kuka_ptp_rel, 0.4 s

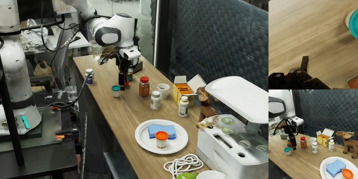R joints 10 4 -5 -142 1 146 25, 469 46 96, -1 2 -100, 36 93 1, 73. Camera 229 -1097 745, 22 84 -50, 97 -24 1

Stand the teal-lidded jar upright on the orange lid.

PTP_REL {A1 2.03, A2 0.73, A3 2.04, A4 -0.67, A5 -0.01, A6 1.37, A7 4.09}
GRIP(73.2)
